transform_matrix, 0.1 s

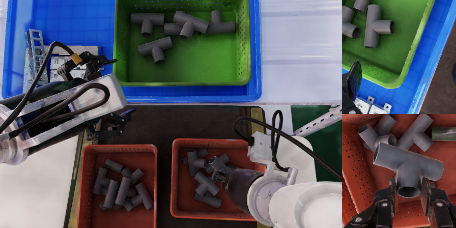R 491 -66 213, 18 18 -97, -25 -94 -23, 22. L 635 144 418, 57 -38 -73, -81 -39 -43, 88. Camera 455 18 896, 26 8 -96, 6 -100 -6
right matrix: 0.951 -0.249 0.182 0.491 -0.281 -0.942 0.184 -0.066 0.126 -0.226 -0.966 0.213; gripper: 0.022
left matrix: 0.120 -0.813 0.569 0.635 -0.839 -0.390 -0.379 0.144 0.530 -0.432 -0.730 0.418; gripper: 0.088

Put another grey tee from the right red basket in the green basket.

right matrix: 0.954 -0.208 0.217 0.503 -0.251 -0.948 0.196 -0.061 0.164 -0.242 -0.956 0.249; gripper: 0.000
left matrix: 0.098 -0.850 0.518 0.604 -0.877 -0.321 -0.359 0.153 0.471 -0.419 -0.776 0.404
